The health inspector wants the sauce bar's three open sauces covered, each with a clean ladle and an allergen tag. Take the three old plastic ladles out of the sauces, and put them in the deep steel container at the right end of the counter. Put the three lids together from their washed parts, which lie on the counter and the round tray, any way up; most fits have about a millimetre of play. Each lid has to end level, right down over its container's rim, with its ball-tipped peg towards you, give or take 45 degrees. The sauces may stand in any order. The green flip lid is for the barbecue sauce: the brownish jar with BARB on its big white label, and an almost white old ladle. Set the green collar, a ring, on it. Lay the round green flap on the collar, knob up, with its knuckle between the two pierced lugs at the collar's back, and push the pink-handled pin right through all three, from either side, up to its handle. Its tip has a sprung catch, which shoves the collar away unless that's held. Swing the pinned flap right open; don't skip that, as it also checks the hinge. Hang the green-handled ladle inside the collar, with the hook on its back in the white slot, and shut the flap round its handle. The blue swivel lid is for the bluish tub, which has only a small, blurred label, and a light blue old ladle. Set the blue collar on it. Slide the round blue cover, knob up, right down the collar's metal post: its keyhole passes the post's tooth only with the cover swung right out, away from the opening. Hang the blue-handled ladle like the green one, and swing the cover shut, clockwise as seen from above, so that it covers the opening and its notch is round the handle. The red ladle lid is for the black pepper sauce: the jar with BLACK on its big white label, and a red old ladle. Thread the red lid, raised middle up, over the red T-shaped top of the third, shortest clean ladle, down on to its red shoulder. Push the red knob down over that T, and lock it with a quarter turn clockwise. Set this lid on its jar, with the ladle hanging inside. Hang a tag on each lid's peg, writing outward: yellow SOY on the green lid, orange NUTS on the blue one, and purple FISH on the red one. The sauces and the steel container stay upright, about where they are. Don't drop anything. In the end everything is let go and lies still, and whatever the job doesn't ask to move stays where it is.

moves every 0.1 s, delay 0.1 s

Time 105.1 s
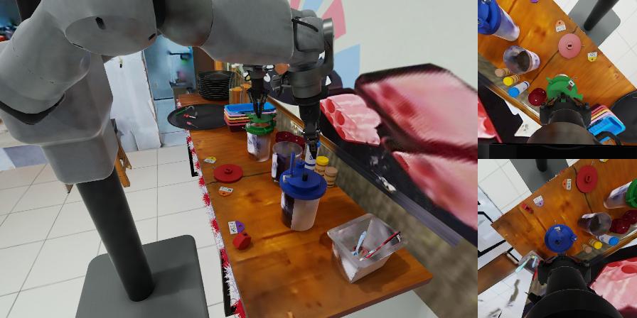C532 R555586390525597506525487596000e468495326 L524595493508599514413500550015e436506515

L501500502e500494497
L501499502
hold
hold
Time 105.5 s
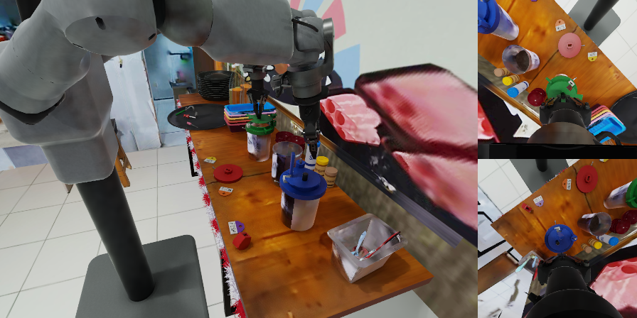C532 R555586390525597506525487596000e468495326 L524595493509599514413501550015e436505514

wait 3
L500500501500500499490
L500502501
L500504501e500494497
L500504500e501492495
L499503501
